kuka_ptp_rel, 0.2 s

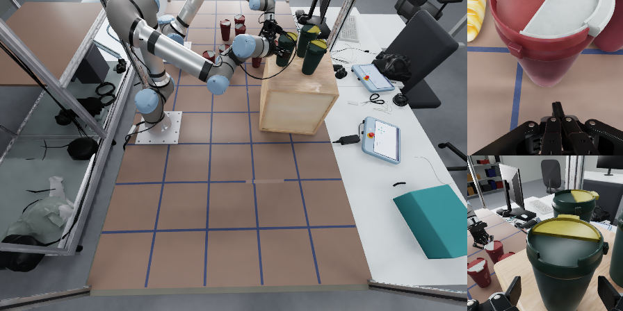R joints 72 -84 106 -155 -38 -39, 673 -232 422, 65 62 -44, 69 -72 0, 89. L joints -69 -134 -77 -72 57 113, 735 357 52, 2 -57 -82, -100 -4 0, 0. Camera 422 -1121 993, 2 48 -87, 100 -2 1

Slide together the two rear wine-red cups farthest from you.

R: PTP_REL {A1 4.58, A2 -5.63, A3 5.74, A4 -0.91, A5 -9.94, A6 5.84}
R: GRIP(84.5)
L: PTP_REL {A1 -0.10, A2 -0.11, A3 -0.16, A4 0.46, A5 -0.09, A6 -0.03}
L: GRIP(0.0)
